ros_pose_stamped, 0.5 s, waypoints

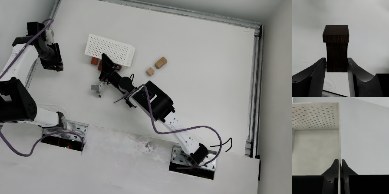R 358 198 112, 51 84 17, -37 3 93, 2. L 273 398 102, 23 13 -97, 45 -89 -1, 29. Camera -31 -84 998, 26 5 -96, 21 -98 0
right_pose: {position: {x: 0.3585, y: 0.1981, z: 0.1120}, orientation: {x: 0.068, y: 0.639, z: 0.693, w: 0.326}}
right_gripper: {position: 0.0019}
left_pose: {position: {x: 0.2729, y: 0.3983, z: 0.1022}, orientation: {x: -0.964, y: -0.231, z: -0.127, w: 0.034}}
left_gripper: {position: 0.0291}

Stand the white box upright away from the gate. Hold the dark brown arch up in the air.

right_pose: {position: {x: 0.3684, y: 0.2032, z: 0.1118}, orientation: {x: 0.063, y: 0.643, z: 0.693, w: 0.320}}
right_gripper: {position: 0.0000}
left_pose: {position: {x: 0.2730, y: 0.3983, z: 0.1024}, orientation: {x: -0.963, y: -0.233, z: -0.129, w: 0.039}}
left_gripper: {position: 0.0130}
